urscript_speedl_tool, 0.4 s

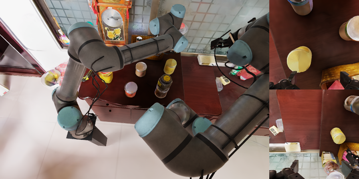R 449 540 521, 2 88 47, -100 -2 8, 87. L 241 758 698, 3 100 3, -93 1 37, 87. Camera 957, 2 89 46, 100 -2 0

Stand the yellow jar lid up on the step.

speedl(in_tool([0.000, 0.000, 0.000, 0.00, 0.00, 0.00]), a=5) # right
rq_move(1) # right
speedl(in_tool([0.006, -0.050, 0.046, -0.01, 0.04, 0.02]), a=5) # left
rq_move(0) # left
